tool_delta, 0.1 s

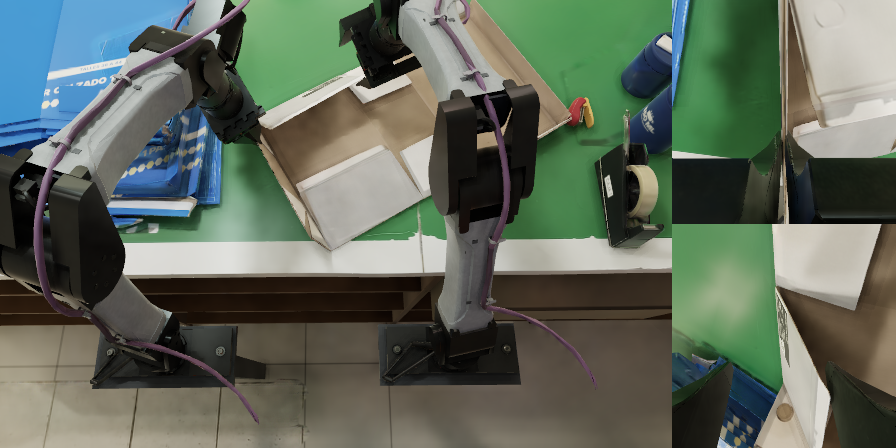R 34 688 533, -15 91 39, 42 42 -81, 70. L -135 686 384, 12 96 26, 86 -23 46, 2. Camera 796, 0 95 32, 100 0 0

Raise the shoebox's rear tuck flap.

R493471494505496501499 L490500500499495505498
